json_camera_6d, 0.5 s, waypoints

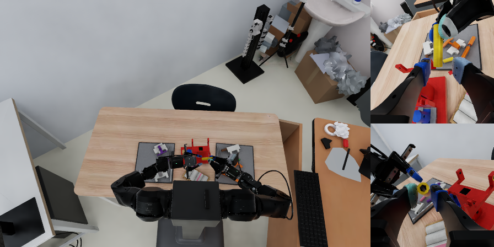R 130 175 1081, -82 -52 24, 50 -45 74, 13. L 73 182 1088, 93 -3 35, 9 99 -15, 28. Camera 1246, -2 -47 -88
{"right": {"position": [0.130, 0.175, 1.081], "rotation": [0.270, -0.726, -0.632, 0.502, -0.454, 0.736], "gripper": 0.013}, "left": {"position": [0.073, 0.182, 1.088], "rotation": [0.345, -0.167, -0.924, 0.086, 0.986, -0.146], "gripper": 0.028}}

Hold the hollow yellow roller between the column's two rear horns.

{"right": {"position": [0.131, 0.173, 1.081], "rotation": [0.269, -0.724, -0.636, 0.504, -0.456, 0.733], "gripper": 0.000}, "left": {"position": [0.086, 0.176, 1.095], "rotation": [0.338, -0.154, -0.928, 0.090, 0.987, -0.131], "gripper": 0.028}}
